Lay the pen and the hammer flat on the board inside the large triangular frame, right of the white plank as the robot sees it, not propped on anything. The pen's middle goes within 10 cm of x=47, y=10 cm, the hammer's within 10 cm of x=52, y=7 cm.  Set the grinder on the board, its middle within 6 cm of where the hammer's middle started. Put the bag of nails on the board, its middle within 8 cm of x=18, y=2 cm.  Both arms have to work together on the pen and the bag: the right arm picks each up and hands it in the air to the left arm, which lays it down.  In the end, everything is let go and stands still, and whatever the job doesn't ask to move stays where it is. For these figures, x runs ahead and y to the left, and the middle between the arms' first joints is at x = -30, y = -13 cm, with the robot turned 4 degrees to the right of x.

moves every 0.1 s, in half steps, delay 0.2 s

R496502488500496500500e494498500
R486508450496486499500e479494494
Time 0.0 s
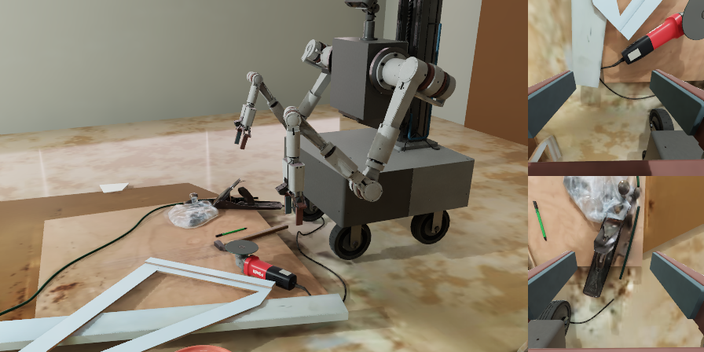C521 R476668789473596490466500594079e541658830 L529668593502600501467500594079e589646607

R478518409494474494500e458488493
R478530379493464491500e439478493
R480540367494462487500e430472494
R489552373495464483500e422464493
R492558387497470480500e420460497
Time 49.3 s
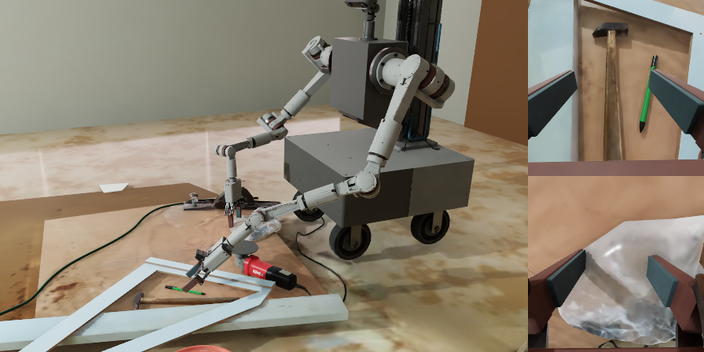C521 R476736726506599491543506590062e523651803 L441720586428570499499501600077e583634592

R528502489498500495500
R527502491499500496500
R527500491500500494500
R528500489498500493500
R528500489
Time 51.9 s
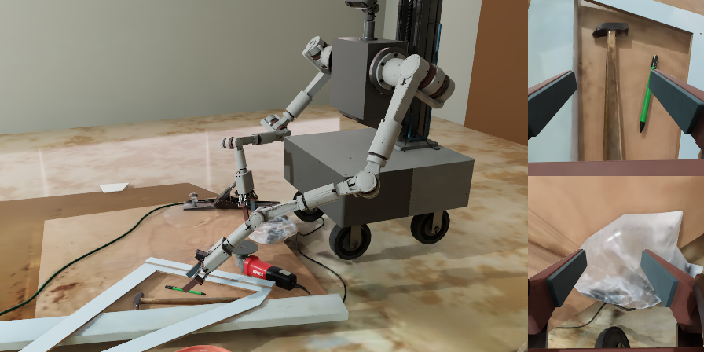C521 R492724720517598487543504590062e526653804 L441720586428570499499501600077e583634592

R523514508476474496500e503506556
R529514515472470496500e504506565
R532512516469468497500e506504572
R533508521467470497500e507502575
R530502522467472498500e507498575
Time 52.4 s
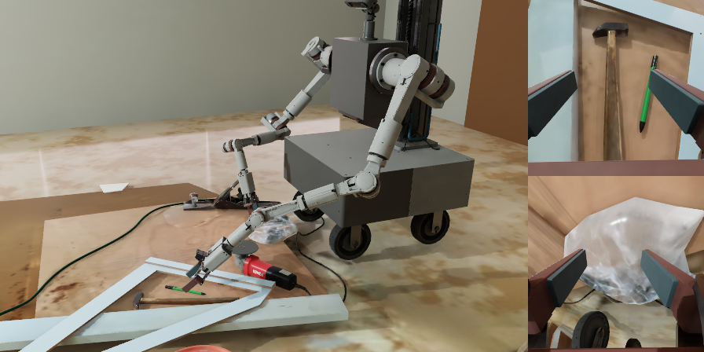C521 R498725720525592471522524595062e527654815 L441720586428570499499501600077e583634592

R525500524470478500500e508496571
R522498523476482502500e509496558
R515496518480488501500e509496546
R509498512489494500500e505496527
R504502508e502498511
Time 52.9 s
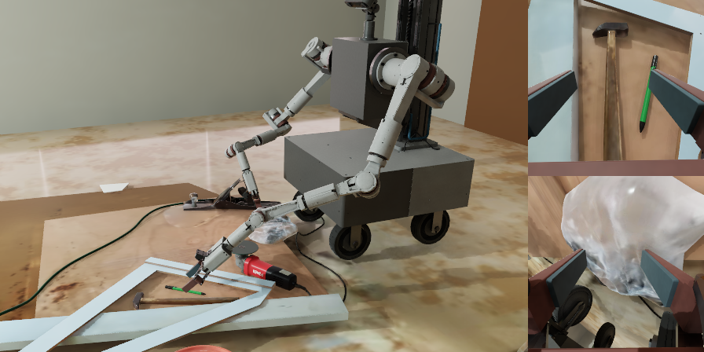C521 R505724724534581452500551586062e529653832 L441720586428570499499501600077e583634592

R502500501
hold
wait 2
R503500499496498501500e502500505
R514500497489494502500e509500516
R527502497482492502500e516500527
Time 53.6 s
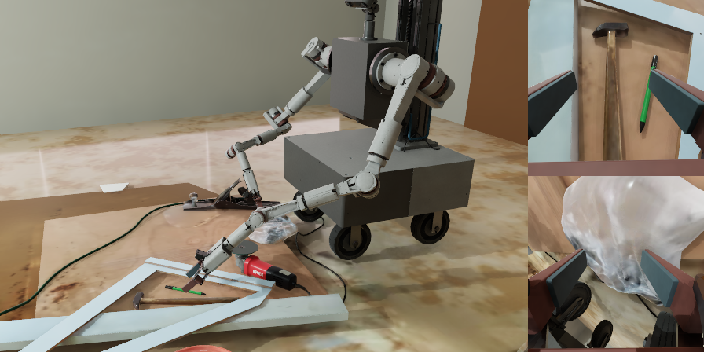C521 R506724725534580450499553585062e530653836 L441720586428570499499501600077e583634592

R536502496475490504500e522500540
R540504500470490506500e527498548
R541502504468490507500e530496553
R537504509469494508500e531494556
R531504514473498509500e531492556
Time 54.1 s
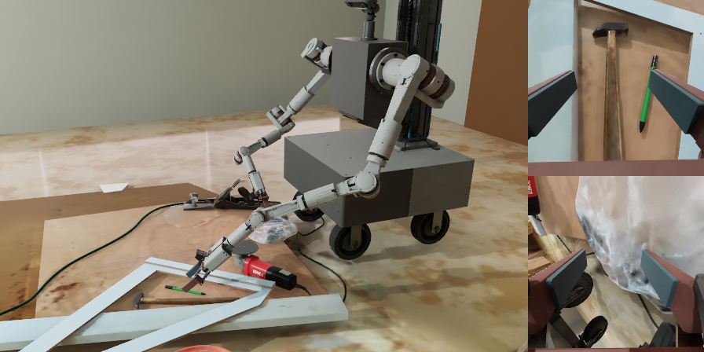C521 R513724723536569437490570570062e534653844 L441720586428570499499501600077e583634592

R525506520478502509500e530490551
R516506521482504508500e526490546
R510508519486504508500e520492533
R506506513492502504500e512494519
R504504506e504498508
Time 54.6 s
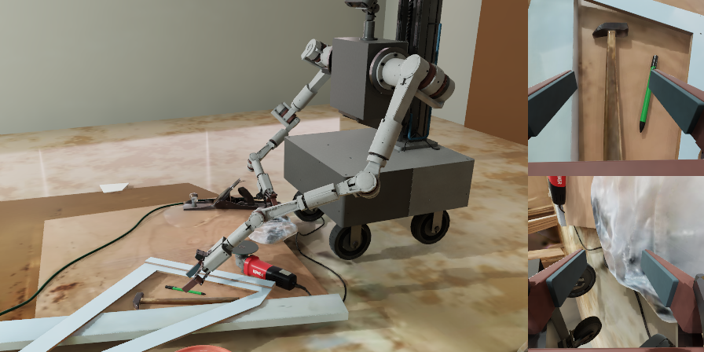C521 R519725726530555422482583552062e541651856 L441720586428570499499501600077e583634592

hold
hold
hold
hold
hold
hold
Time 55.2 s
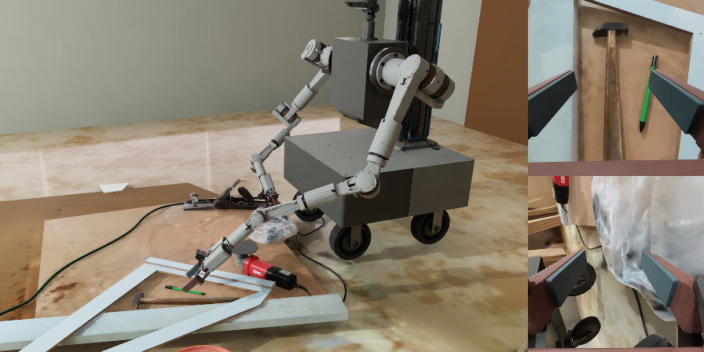C521 R520725727530554422482584551062e542650858 L441720586428570499499501600077e583634592

R501512498
R502522494
R503526491
R503522491
R504522489
R505522485
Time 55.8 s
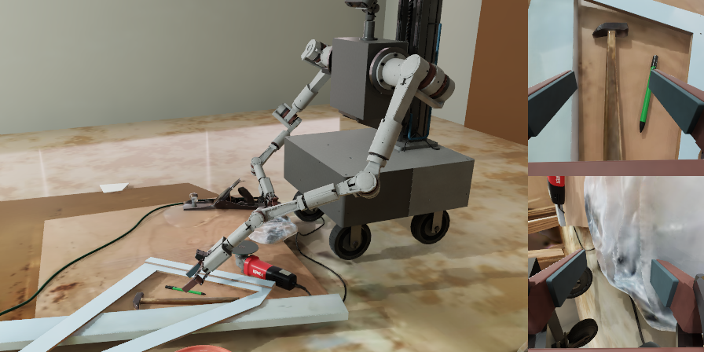C521 R520729726529555422482584552062e543652855 L441720586428570499499501600077e583634592

R506522483e516516474
R507518486e517514476
R508512479
R509510476
R509510476
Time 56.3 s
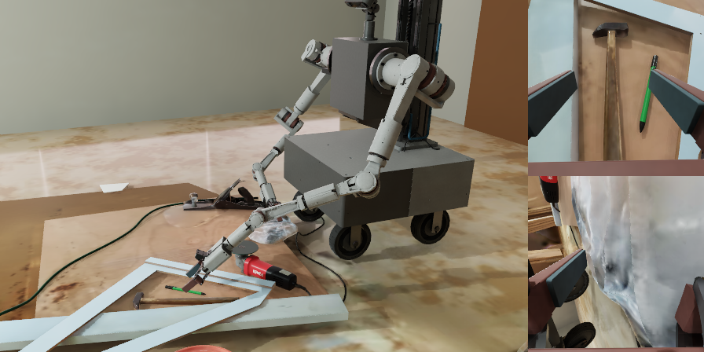C521 R522735723530555422482584552062e545655850 L441720586428570499499501600077e583634592

R509504476
R510500472
R510500472
R510500472
R512500472
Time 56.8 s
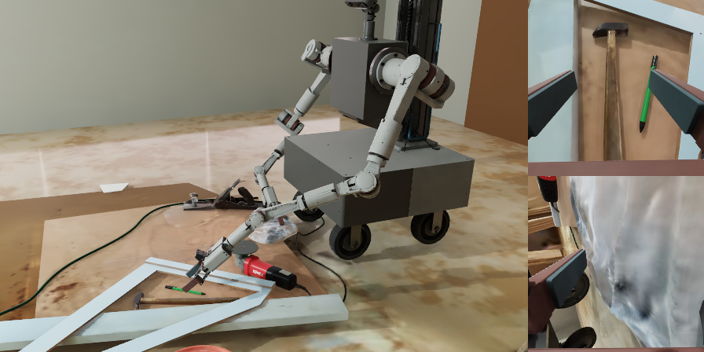C521 R524736716529554421482584551062e545657845 L441720586428570499499501600077e583634592

R509498480
R503498491500500500460e510506491
R499500497500500500460e510504495
R501498498500500500460
R500500500500500500460
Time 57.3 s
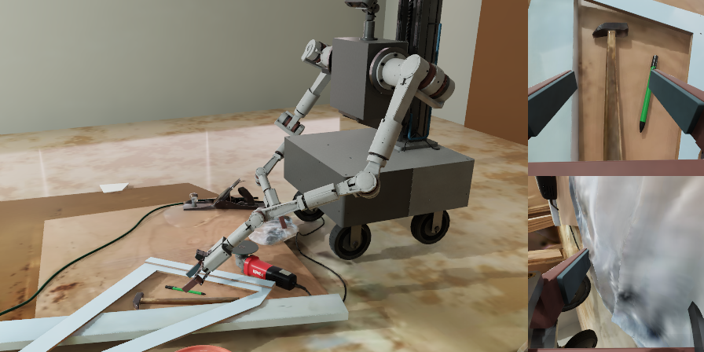C521 R526736712530555422482584551051e546658842 L441720586428570499499501600077e583634592

R500500500500500500460
R500500500500500500460
R501488498
R501476496
R501472496
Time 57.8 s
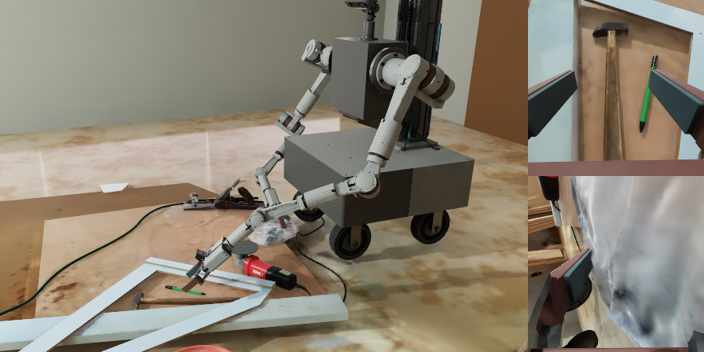C521 R526736711530554421482584551048e546658842 L441720586428570499499501600077e583634592

R501476496500500500460
R502476494499500502460
R503474492499500502462
R503472491500500500465
R503472491500500500467
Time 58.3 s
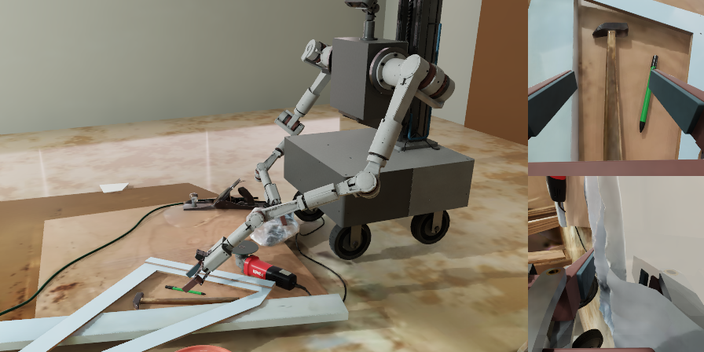C521 R526729710529555421483584552035e545657844 L441720586428570499499501600077e583634592

R503474491499498502470
R502474494499498502473
R501472496500500500476
R501472498500500500478
R501470496499498502479
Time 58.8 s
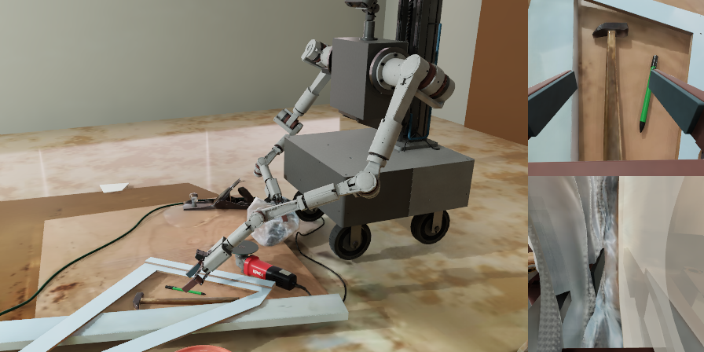C521 R527723708529555422483583553022e543656846 L441720586428570499499501600077e583634592

R499468496499498502479
R499470496
R499484497
R501494498
hold
